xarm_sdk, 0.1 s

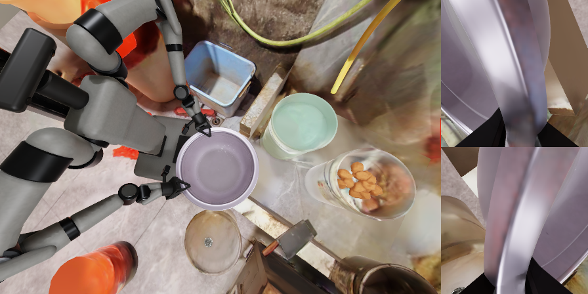R 227 -213 357, 58 17 -80, 60 58 56, 15. L 277 66 333, 45 -48 -75, -36 68 -64, 15. Camera 465 -149 1063, -16 21 -97, 98 17 -12
right.set_servo_cartesian([227.4, -212.5, 357.4, 145.1, 13.5, 124.7])
right.set_gripper_position(141)
left.set_servo_cartesian([277.2, 66.5, 333.2, -139.4, 7.7, -145.6])
left.set_gripper_position(144)

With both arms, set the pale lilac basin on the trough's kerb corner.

right.set_servo_cartesian([225.0, -212.3, 347.9, 145.1, 13.8, 124.4])
right.set_gripper_position(0)
left.set_servo_cartesian([278.0, 65.6, 322.3, -139.0, 8.2, -146.3])
left.set_gripper_position(0)
